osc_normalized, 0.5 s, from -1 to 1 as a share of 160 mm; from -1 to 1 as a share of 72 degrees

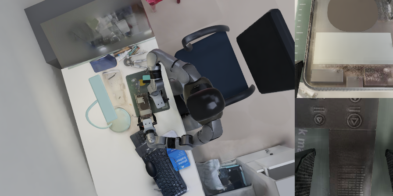R 161 -117 15, -2 20 -98, 100 1 -2, 49. L 259 -39 39, -15 -80 -58, -99 17 1, 71. Camera 242 -58 1486, -2 -5 -100, -92 40 0

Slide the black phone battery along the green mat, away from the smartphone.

[0.008, 0.003, -0.001, 0.001, -0.006, 0.002, 0.57, 0.000, 0.000, 0.000, 0.000, 0.000, 0.000, -0.35]
